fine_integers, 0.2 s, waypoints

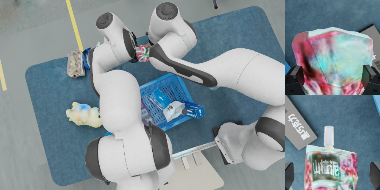R 523 50 249, 2 6 -100, -96 28 0, 85. L 550 130 198, -10 -30 -95, 96 -27 -1, 62. Camera 204 208 1158, 14 -4 -99, -29 -96 0
52284,4975,24914,-18600,24670,524,8470,54964,13010,19759,23383,17722,-3913,6151

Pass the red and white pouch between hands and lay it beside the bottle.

51600,4763,25822,-18255,25062,540,8478,54036,12799,20239,23187,17854,-3639,2141
